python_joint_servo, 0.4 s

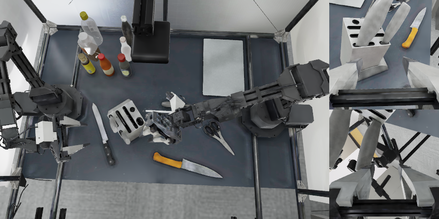R joints 14 3 14 14 17 104, -156 42 251, -31 76 -57, -30 -65 -70, 37. L joints -76 -26 40 62 86 -104, -162 247 277, 23 -83 -50, -97 -26 -2, 61. Camera -267 -27 1037, 26 1 -96, 5 -100 0
right.servo_j([0.244, 0.049, 0.252, 0.243, 0.300, 1.821])
right.gripper.move(0.037)
left.servo_j([-1.334, -0.451, 0.690, 1.089, 1.498, -1.815])
left.gripper.move(0.061)

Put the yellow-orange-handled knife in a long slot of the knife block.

right.servo_j([0.202, 0.004, 0.308, 0.539, 0.344, 1.277])
right.gripper.move(0.036)
left.gripper.move(0.062)
